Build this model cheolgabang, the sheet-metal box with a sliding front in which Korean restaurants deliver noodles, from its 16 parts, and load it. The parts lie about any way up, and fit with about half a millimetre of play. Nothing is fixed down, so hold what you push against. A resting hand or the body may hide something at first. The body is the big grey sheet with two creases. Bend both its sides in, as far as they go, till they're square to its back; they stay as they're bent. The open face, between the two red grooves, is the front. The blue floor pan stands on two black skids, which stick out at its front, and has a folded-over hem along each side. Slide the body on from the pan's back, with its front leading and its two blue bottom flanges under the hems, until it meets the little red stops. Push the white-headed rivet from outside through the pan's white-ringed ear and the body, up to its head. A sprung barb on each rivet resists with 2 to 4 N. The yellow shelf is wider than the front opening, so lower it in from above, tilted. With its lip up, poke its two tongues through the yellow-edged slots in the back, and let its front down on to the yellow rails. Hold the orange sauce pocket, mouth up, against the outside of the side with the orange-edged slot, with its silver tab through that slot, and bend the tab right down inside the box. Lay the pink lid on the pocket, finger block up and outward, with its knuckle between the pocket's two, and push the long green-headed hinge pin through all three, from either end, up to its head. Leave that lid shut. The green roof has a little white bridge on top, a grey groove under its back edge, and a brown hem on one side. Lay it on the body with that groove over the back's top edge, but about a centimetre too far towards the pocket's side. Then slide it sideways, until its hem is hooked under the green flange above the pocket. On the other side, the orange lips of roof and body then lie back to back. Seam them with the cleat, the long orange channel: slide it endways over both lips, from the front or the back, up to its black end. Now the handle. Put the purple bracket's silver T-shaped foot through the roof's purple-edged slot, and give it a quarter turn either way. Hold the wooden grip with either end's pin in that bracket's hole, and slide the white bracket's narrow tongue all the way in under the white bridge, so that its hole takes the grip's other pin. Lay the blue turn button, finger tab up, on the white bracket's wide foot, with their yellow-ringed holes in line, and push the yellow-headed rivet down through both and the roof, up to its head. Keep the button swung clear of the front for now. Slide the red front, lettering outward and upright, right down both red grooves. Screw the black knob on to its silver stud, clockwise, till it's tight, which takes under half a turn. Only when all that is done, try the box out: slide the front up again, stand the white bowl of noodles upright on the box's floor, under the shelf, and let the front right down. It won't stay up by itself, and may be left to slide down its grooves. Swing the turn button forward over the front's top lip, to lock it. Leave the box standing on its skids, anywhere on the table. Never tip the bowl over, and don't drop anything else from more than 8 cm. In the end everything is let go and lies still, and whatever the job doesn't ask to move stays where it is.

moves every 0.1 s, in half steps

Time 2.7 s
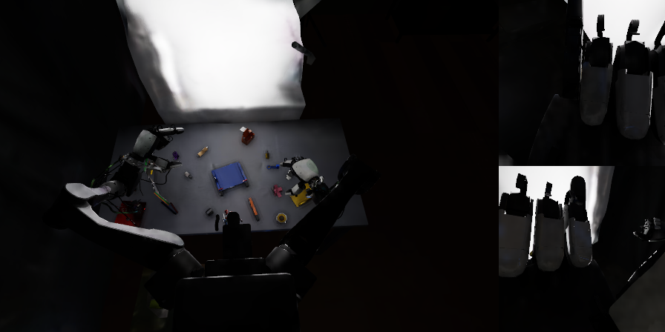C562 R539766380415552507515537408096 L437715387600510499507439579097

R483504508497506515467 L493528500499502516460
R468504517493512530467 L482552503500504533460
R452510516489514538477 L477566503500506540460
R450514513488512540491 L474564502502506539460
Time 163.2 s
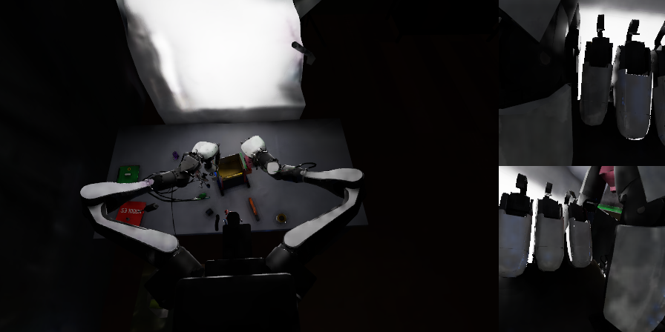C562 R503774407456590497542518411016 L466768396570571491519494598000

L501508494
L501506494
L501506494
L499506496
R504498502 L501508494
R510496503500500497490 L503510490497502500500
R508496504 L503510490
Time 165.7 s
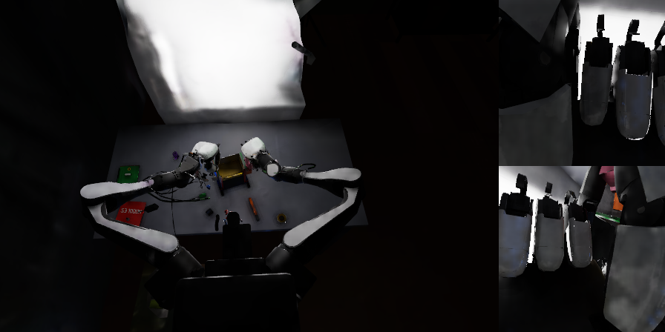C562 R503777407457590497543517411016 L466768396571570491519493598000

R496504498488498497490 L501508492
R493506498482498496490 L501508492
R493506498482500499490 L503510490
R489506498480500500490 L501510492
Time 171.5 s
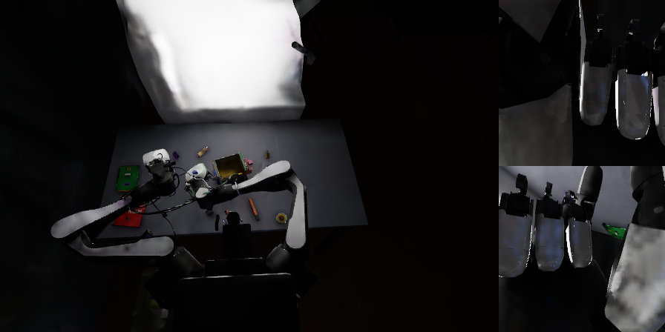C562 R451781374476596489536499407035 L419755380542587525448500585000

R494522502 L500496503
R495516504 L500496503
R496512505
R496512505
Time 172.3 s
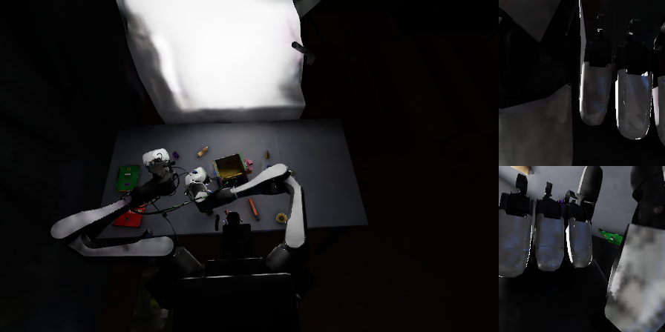C562 R449787373476597489536498407035 L419755380542587526448500585000

R500498507
R500496507
R500498507
R500498507
R500498507
R501498504
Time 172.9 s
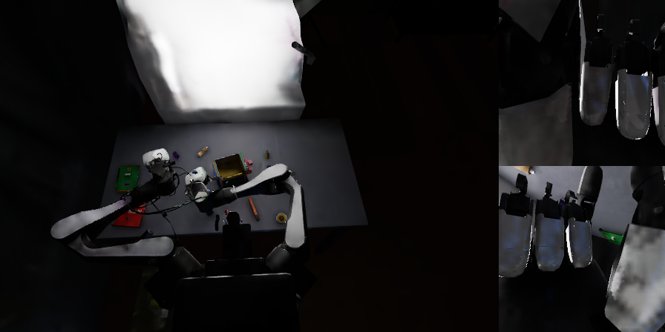C562 R449787374476597490536499407035 L419755380543587526448500585000

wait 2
R501520502
R500538500
R502546499
R501530494
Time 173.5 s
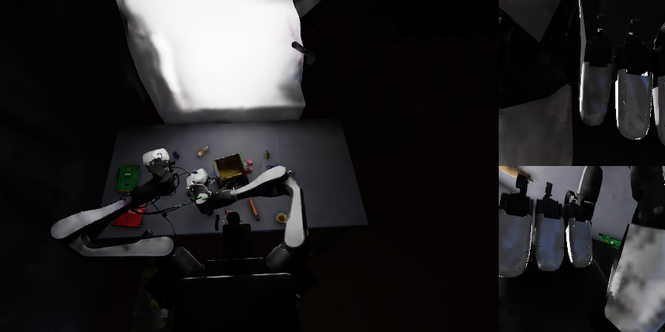C562 R450793374476597490535499406035 L419755380543587526448500585000

R498520497
R497518500
R497518500
R500520497
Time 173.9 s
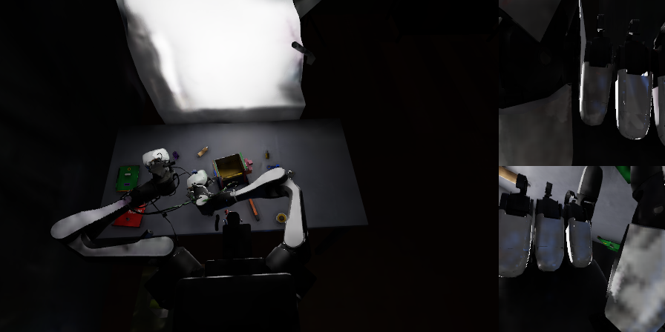C562 R449796375476597491535500406035 L419755380543587526448500585000

R499518496
R498516497
R498516497
R499512498
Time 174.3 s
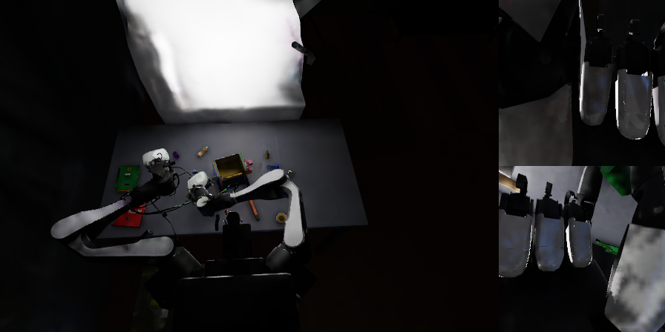C562 R449798375476597491535500406035 L419755380543587526448500585000

R499506498500500500492
R500508497499500498492
R500508497499500498480
R500510497499500498483
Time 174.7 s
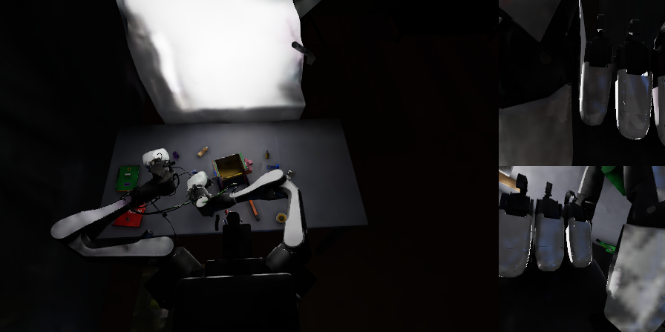C562 R449799375476597492535501406023 L419755380543587526448500585000

R501508494499500498476
R501506494500500500483
R500506493498500501489
R501504494497500500489
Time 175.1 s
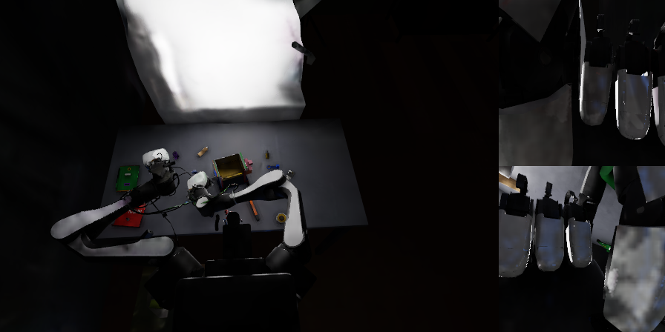C562 R449799376476597492535501406015 L419755380543587526448500585000

R501504494497500500489
R501504494
R501504494
R502504496
R502504496
R502504496
R502504496
R500504497
R500504497
R500502497
R500502497
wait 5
R502474499
R503444498
R501418504
R495400519510500503490
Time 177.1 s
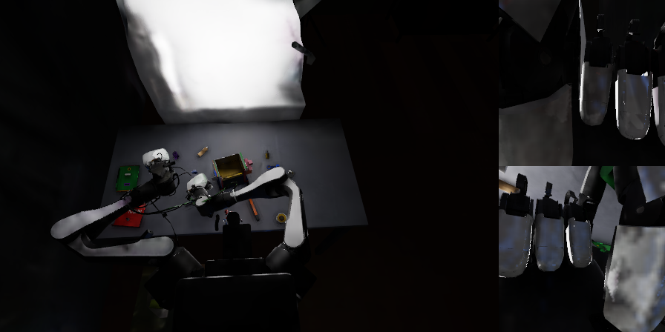C562 R450793370478596484536493407015 L419755380543587526448500585000

R494394532514502502490
R505400526506508505490
R516404518499514508490
R520414520499514508490
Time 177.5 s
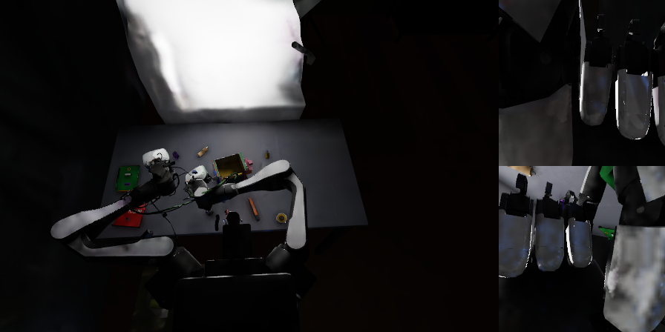C562 R451779371475595482532491406015 L419755380543587526448500585000

R531428521494522509490
R541442517487528513490
R551450517484530512490
R556454520484530512490
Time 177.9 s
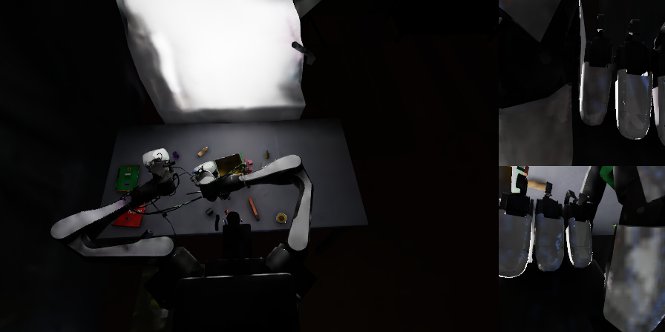C562 R458771369465589473518478404015 L419755380543587526448500585000

R556456520484530512490
R553458520483530513490
R546462520487526510490 L527502512502508496500
R540466522492524509490 L555504526504514495500
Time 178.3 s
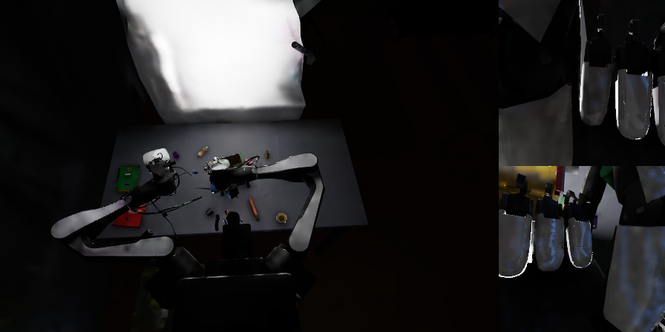C562 R467767368453582466502462407015 L421755381544586526449500586000

R533468520493520508490 L574506534502522493500
R526474521498514507490 L561506527502518496500
R526476521498516507490 L559508525502518496500
R529476518495518506490 L566508527502520493500
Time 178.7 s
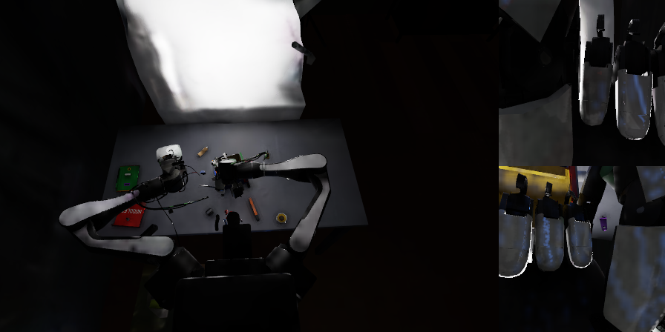C562 R472765368446576463495454412015 L433756386550584522460500592000

R536474518492520506490 L574508531502522493500
R527478522498514504490 L556506520501516494500
R526482521499514506490 L556508520502516496500
R529482518495516506490 L562508525501518494500
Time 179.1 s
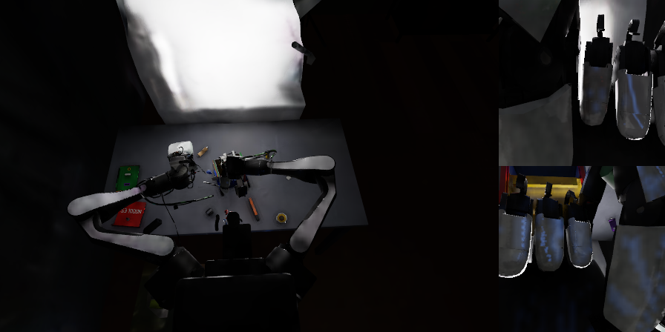C562 R476763367440570462489445417015 L443757391555582517470500595000

R535482516492518506490 L573508530502522493500
R529484521498514504490 L559506521501518494500
R530488520498516504490 L559506521502516496500
R532490516495518506490 L565506526502518496500
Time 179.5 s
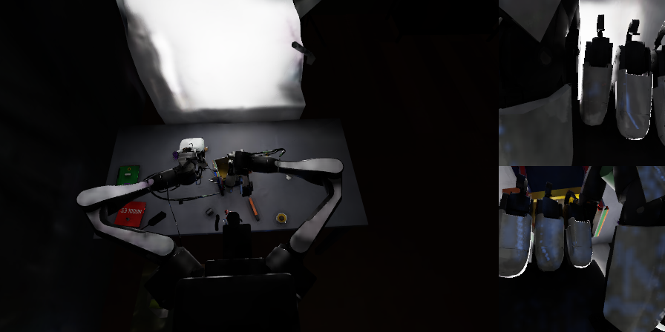C562 R480762367434565462484439423015 L453757395559580512480500598000

R538492516492520506490 L573508530502522493500
R530494520497514502490 L559506518501518494500
R530496520497514502490 L556506520502516496500
R533498517494516505490 L565508526502518493500
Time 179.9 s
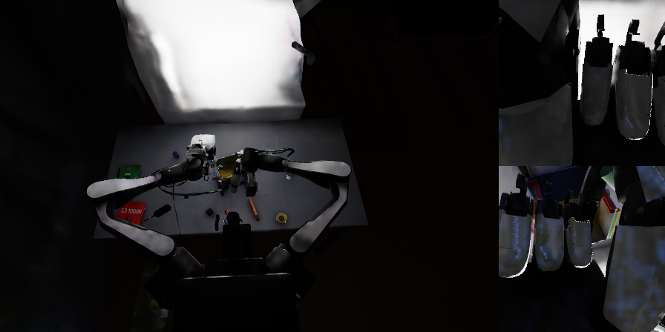C562 R485762366427558463480430432015 L465758401563577506492499600000

R539500518492520506490 L573508530502520493500
R534500522497516502490 L559506518501516494500
R533502520497516502490 L559506518502518496500
R533504517492516503490 L567508525502520496500
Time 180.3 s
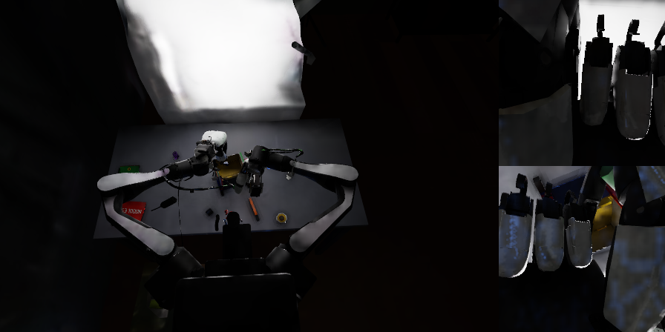C562 R490763365421551466476423441015 L476759406567574500503498600000

R541508514491520504490 L571508531502522493500
R535504519496514501490 L556506518501516494500
R536506518494516502490 L558512516502516496500
R539510515491518504490 L563518523502518496500
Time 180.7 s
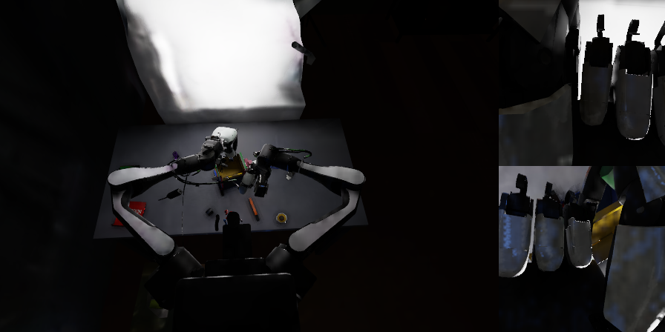C562 R494764365417546469474418450015 L485760409569572494513496599000

R543512513491518504490 L562520525501518494500
R554516514486522505490 L544528509501512494500
R557516512483528508490 L521538501
R563520513480530507490 L501538494
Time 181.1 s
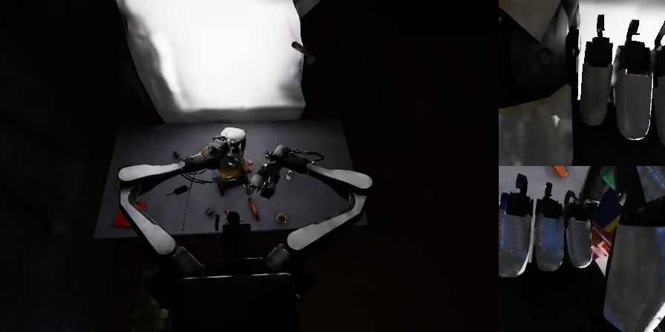C562 R502768364409534477474409469015 L494766412571570489521495598000

R565522513479530506490 L492528493
R555530519478530507490 L490522493
R547538522478528507490 L487526490
R521538531488518504490 L488524491
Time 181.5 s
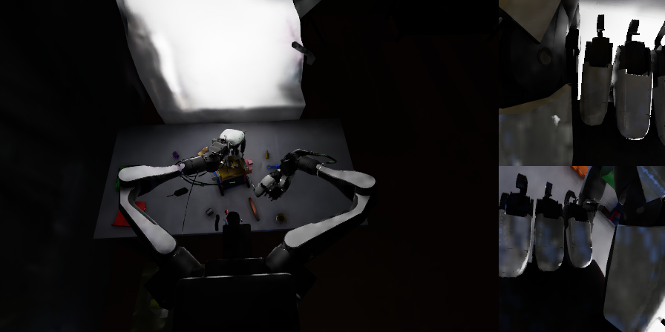C562 R510774366404525491476403491015 L494768412572569490521492597000

R500532533499506498490 L488524491496500505500
R483524528 L490524490496498505500
R483520521503496498490 L490524490496498505500
R491516517 L490524490494498505500
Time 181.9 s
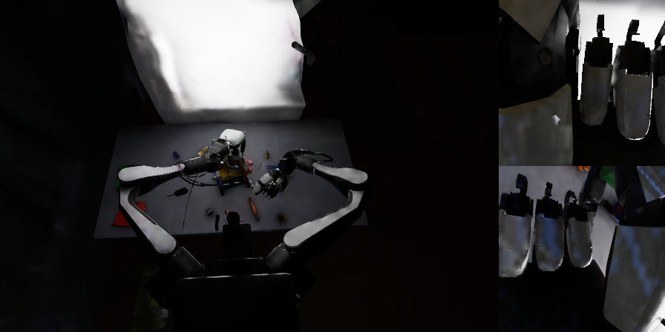C562 R507778370403523493477403492015 L494768412571569490521492597000

R497514515 L490524490494498505500
R498512514 L488524491495498504500
R497512512503496498490 L488524491495498504500
R495510514 L490524490495500504500
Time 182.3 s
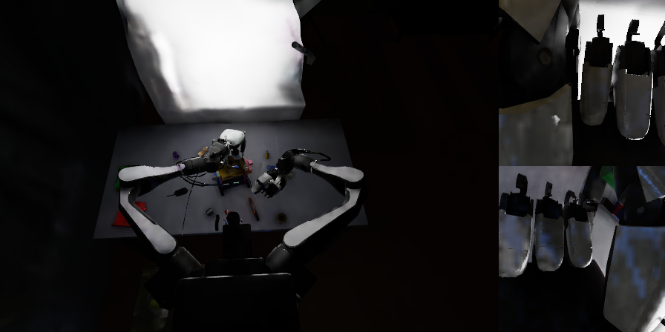C562 R506780372403524494477403493015 L494768412571569490521492597000

R494510512 L490524490495500504500
R497506510 L490524490495498504500
R499502506 L490524490494498505500
L490524490494498505500
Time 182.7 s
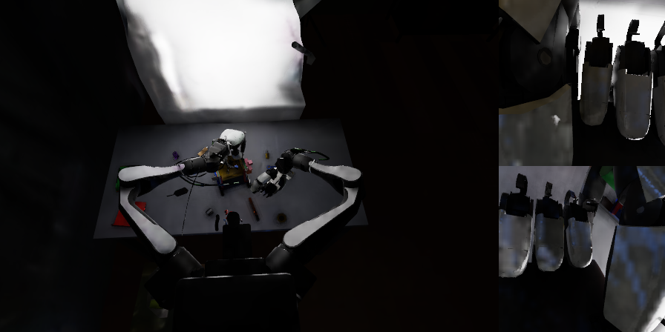C562 R505781373403523494477403493015 L494768412571569490521492597000

L488524491495498504500
L488524491495498504500
L490524490495498504500
L491524492494498505500
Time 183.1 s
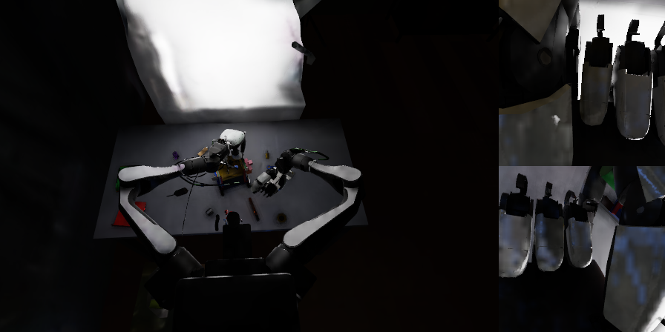C562 R506781373403524493476403492015 L494768412571569490521492597000

L488524491494498505500
L488524491495498504500
L488522491495498504500
L488524491495498504500
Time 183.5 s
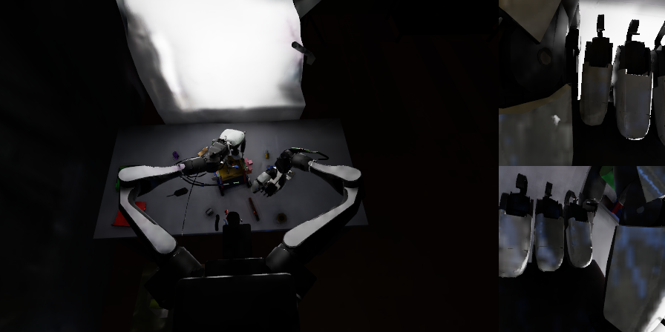C562 R506781373403525492476403491015 L494768412571569490521492597000

L488524491495500504500
L491524492495500504500
L491524492495498504500
L490524490494498505500
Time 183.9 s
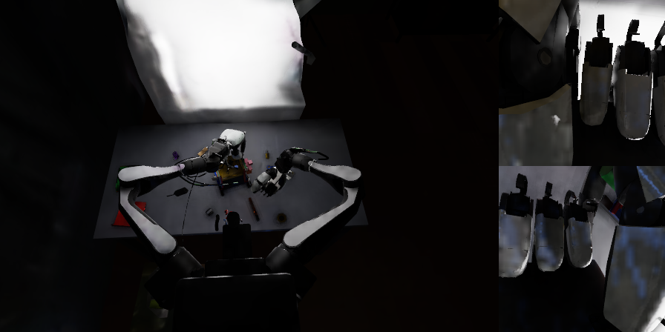C562 R506781373403525492476403491015 L494768412571569490522492597000

L488524491494498505500
L487524493495498504500
L488524491495498504500
L488524491495498504500
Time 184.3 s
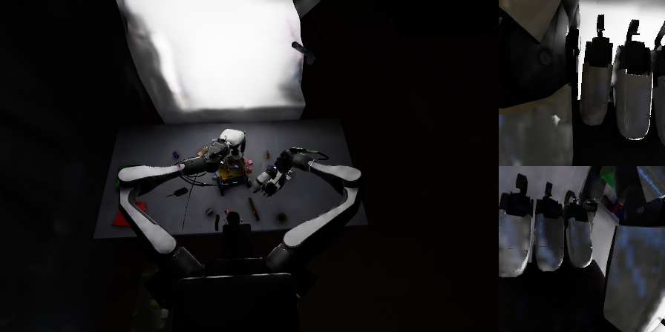C562 R506781373403525492476403491015 L494768412571569490521492597000

L488524491495498504500
L490524490495498504500
L491524492494498505500
L490524490494498505500
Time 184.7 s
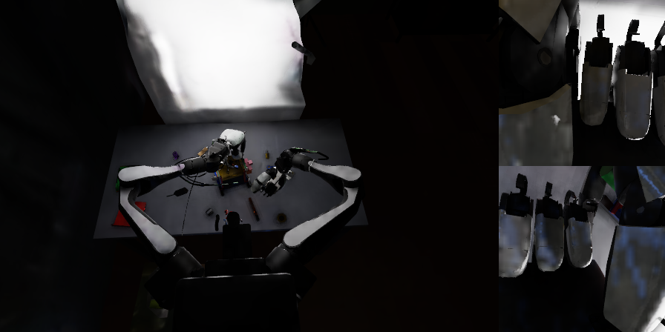C562 R506781373403525492476403491015 L494768412571569490521492597000

L488524491495498504500
L487524493495498504500
L488524491495498504500
L488524491495498504500
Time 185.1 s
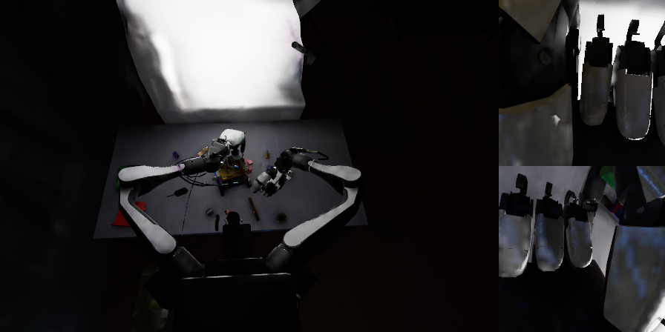C562 R506781373403525492476403491015 L494768412572569490521492597000

L490524490495500504500
L490524490494500505500
L491524492494500505500
L491524492495498504500
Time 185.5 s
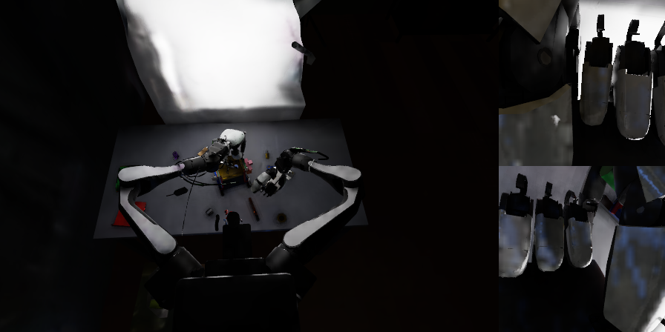C562 R506781373403525492476403491015 L494768412571569490522492597000

L488524491495498504500
L488524491495498504500
L488524491495498504500
L488524491495498504500
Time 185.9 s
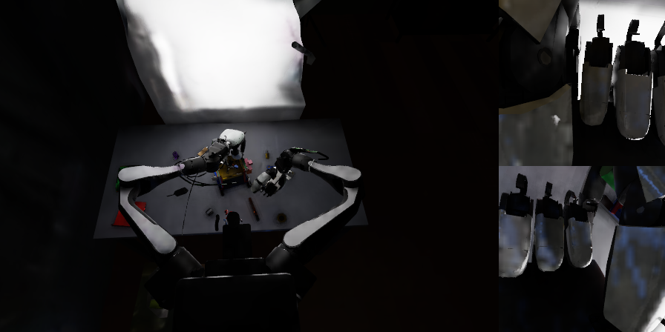C562 R506781373403525492476403491015 L494768412572569490521492597000

R503502500501510502490 L487528490494498505500
R507500500504518502490 L486532488494498505500
R506500495503510500490 L485536487496498505500
R509500496 L483540485495498506500
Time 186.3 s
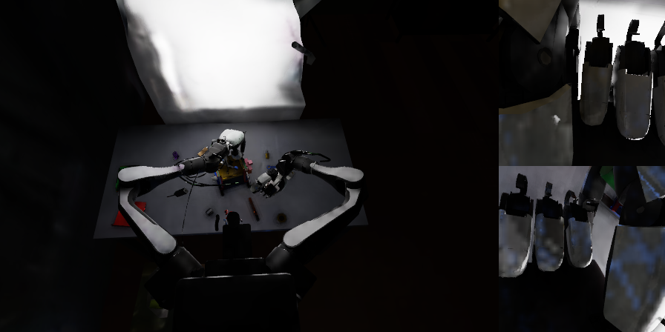C562 R505781373403524499477403492015 L494768412572568491521491597000

L481540485495498506500
L482538486492498506500
L482538486492498506500
L482538486492498506500
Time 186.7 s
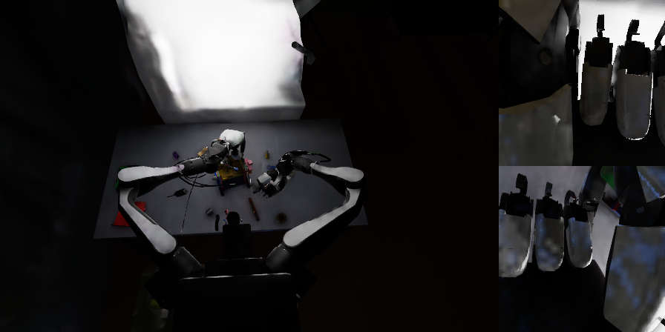C562 R506781373403524499476403492015 L494768412572568491521490597000

L482538486492498506500
L482540486492498506500
L483538485490498507500
L482538486492498509500
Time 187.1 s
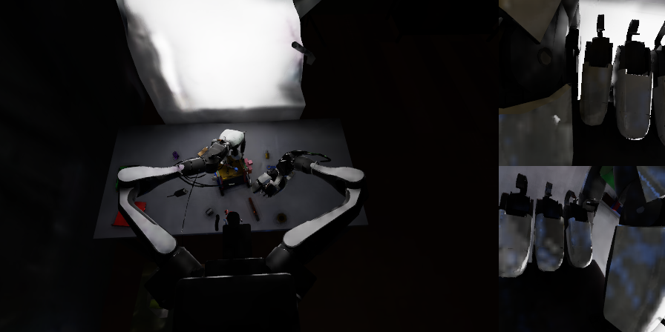C562 R506781373403524499476403492015 L494768412572568491521490597000

L482538486492498506500
L482538486492498506500
L482538486492498506500
L482538486492498506500
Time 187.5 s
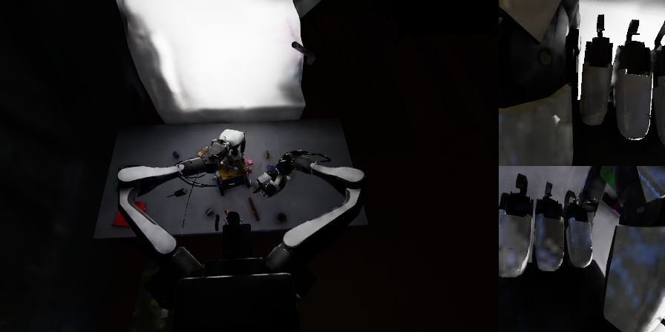C562 R506781373403524499476403492015 L494768412572568491522490597000

L482538486492498506500
R500498503 L483538485492498506500
R500496503 L483540485492498506500
R499498508 L483538485492498506500
R495500514 L482538486492498509500
R495500516 L482538486492498509500
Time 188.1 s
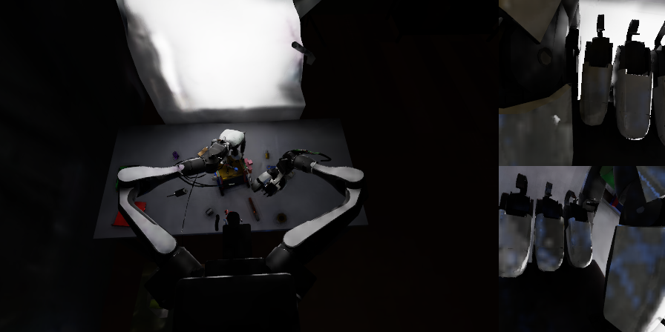C562 R506781374403524500476403491015 L494768412572569491522490597000

R494500515 L482538486492498506500
R491500514 L482538486492496506500
R492500519 L482538486492496506500
R490498520 L482538486492498506500
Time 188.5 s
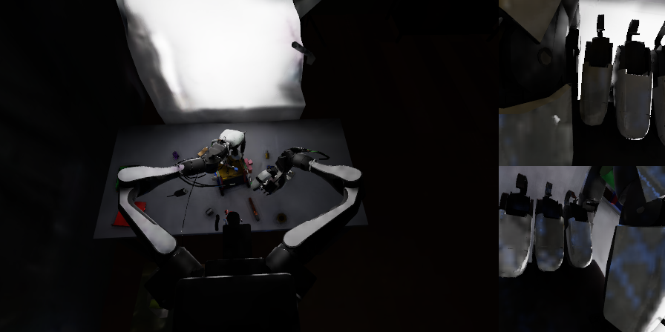C562 R506781377403525498475404492015 L494768412572569491522490597000

R490496520 L482538486492498506500
R490496520 L483538485492498506500
R490496520 L483538485490498507500
R489498521 L483538485490498507500
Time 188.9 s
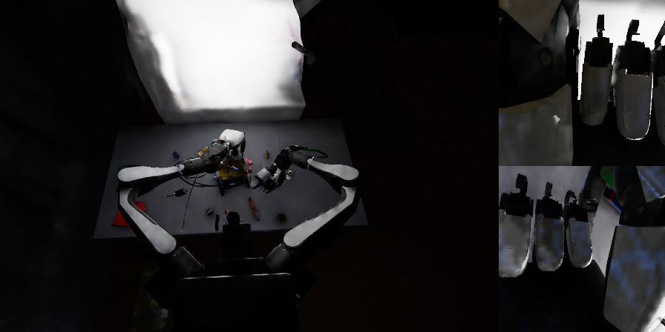C562 R505782379403526497474404492015 L494768412572569491522490597000

R487496523 L482538486492498506500
R487496525 L482538486492498506500
R500500500500500500490 L482538486492498506500
R500500500 L483538485492498506500
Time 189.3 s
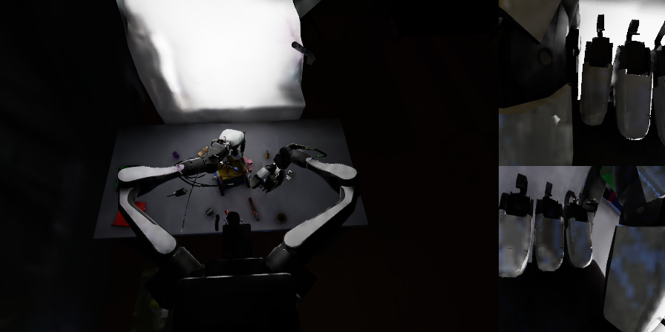C562 R505782379404526496474404493015 L494768412572569491522490597000

L485538484492498506500
R497500502 L483538485492498506500
R497500502 L483538485492498506500
R498496501 L483538485490498507500
R500494500 L482538483490498507500
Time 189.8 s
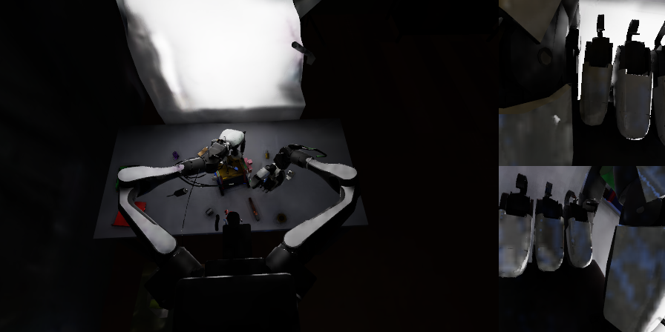C562 R505782379404526496474404493015 L494768412572569491522490597000

R495494504 L483538485491498504500
R493496510 L483538485491498504500
R491496512 L485540484492498506500
R492496516 L485538484492498506500
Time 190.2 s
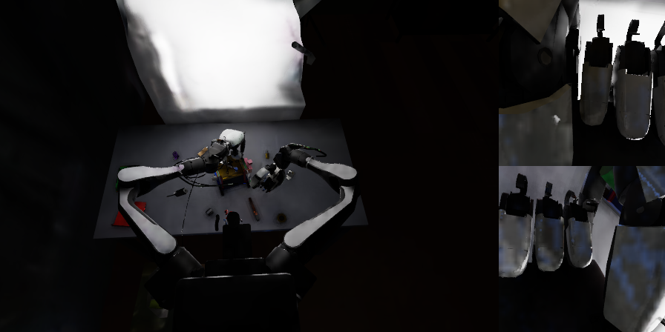C562 R505781379404527495473404493015 L494768412572569491522490597000

R490496520 L483538485492498506500
R488496524 L483538485490498507500
R488496527 L482538483490498507500
R487496533504504502490 L485538484491498504500
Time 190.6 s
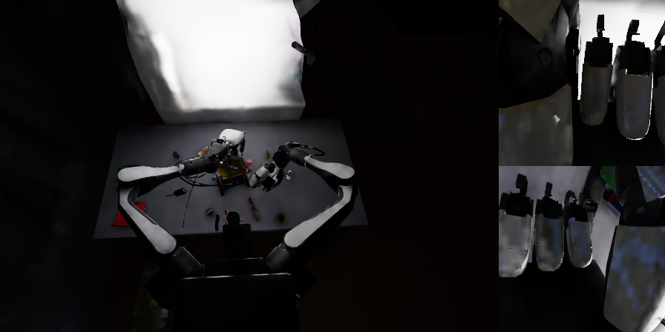C562 R504781380404527493473404494015 L493768412572569492521490597000

R488494534504504502490 L487538483491498504500
R489496531505506504490 L488538481491498504500
R500500500500500500490 L490538477491500504500
R500500500 L490538477491500504500
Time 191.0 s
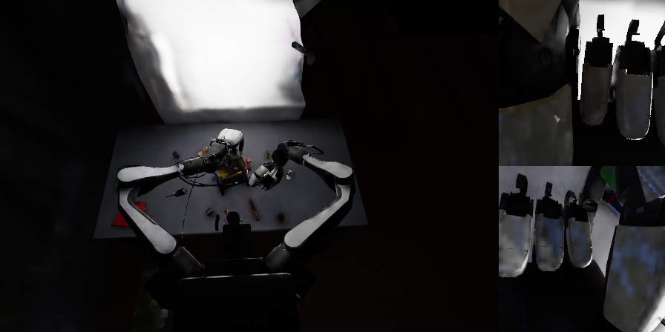C562 R504781381404528492473404495015 L492768413572569493520489597000

L490538480489500506500
R498500504 L488538481489500506500
L490538480491500504500
L493538478490500503500
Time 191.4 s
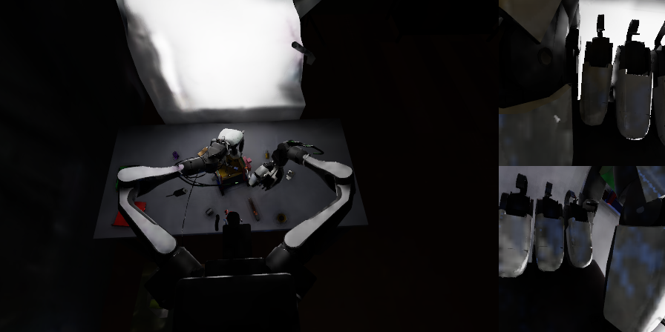C562 R504781381404528492473404495015 L492768413571570493520489597000

L491538479490500503500
L491538479489500506500
L490538477489500506500
L491538479490500503500
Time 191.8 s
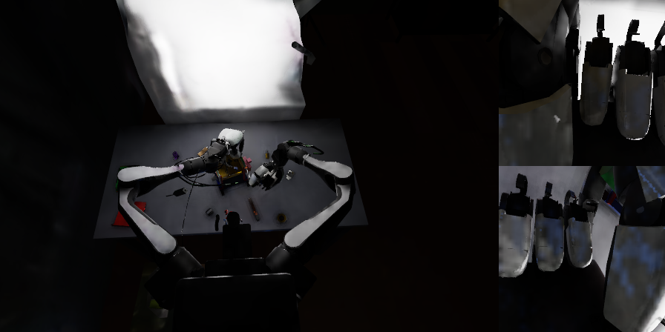C562 R504781381404528492473404495015 L492768413571570493520489597000

L493538478490500503500
L491538479491500504500
L491538479491500504500
L491538479491500504500
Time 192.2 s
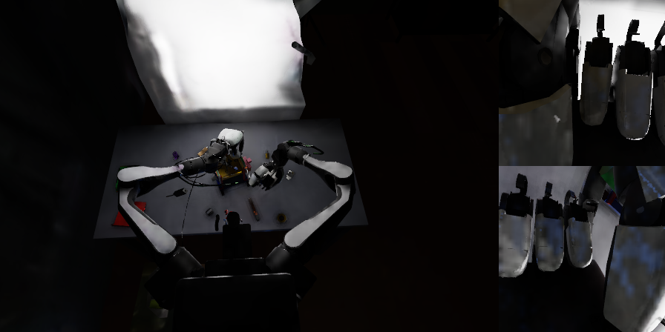C562 R504781381404528492473404495015 L492768413572569493520489597000

R506502491 L491538479489500506500
R513504480 L493538478489500506500
R519504473501496502490 L493538478490500503500
R526502465501490504490 L493538478490500503500
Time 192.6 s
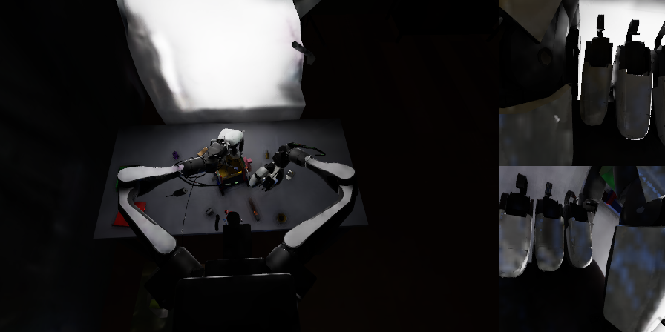C562 R505782379404525493475403491015 L492768413572570493520489597000

R540502480498492501490 L493538478491500504500
R546504495497496500490 L493538478491500504500
R542504503 L493538478491502504500
R531504511496498498490 L491538479491502504500
